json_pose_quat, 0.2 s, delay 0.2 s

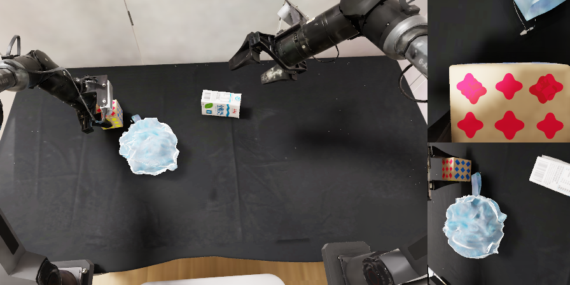R 382 -93 241, 13 69 -71, 17 -72 -67, 98. L 423 279 35, 8 -33 -94, -99 -14 -3, 56. Camera -6 3 684, 45 -2 -89, -5 -100 0
{"right": {"position": [0.382, -0.093, 0.241], "rotation": [0.368, -0.924, -0.055, -0.092], "gripper": 0.098}, "left": {"position": [0.423, 0.279, 0.035], "rotation": [0.100, 0.743, -0.647, 0.138], "gripper": 0.056}}

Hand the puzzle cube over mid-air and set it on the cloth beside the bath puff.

{"right": {"rotation": [0.367, -0.924, -0.054, -0.092], "gripper": 0.099}, "left": {"position": [0.420, 0.279, 0.030], "rotation": [0.104, 0.747, -0.643, 0.136], "gripper": 0.015}}
